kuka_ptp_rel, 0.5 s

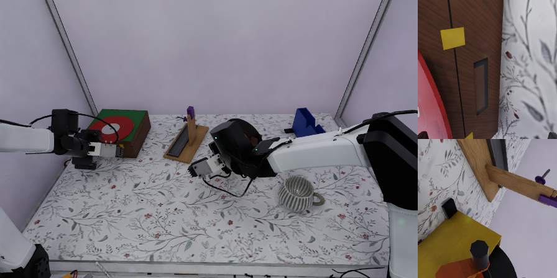R joints 55 112 77 1 33 -89, 380 -15 146, 82 26 -51, 36 46 82, 46. L joints 4 96 53 -5 5 96, 428 417 85, 66 -4 -75, -75 6 -66, 85. Camera -166 -6 654, 76 3 -65, 3 -100 -2

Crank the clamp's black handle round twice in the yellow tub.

R: PTP_REL {A1 -0.45, A2 3.25, A3 2.98, A4 0.23, A5 0.62, A6 -0.37}
R: GRIP(47.3)
L: PTP_REL {A1 1.21, A2 -0.35, A3 -16.95, A4 32.73, A5 2.85, A6 -1.33}
L: GRIP(70.4)
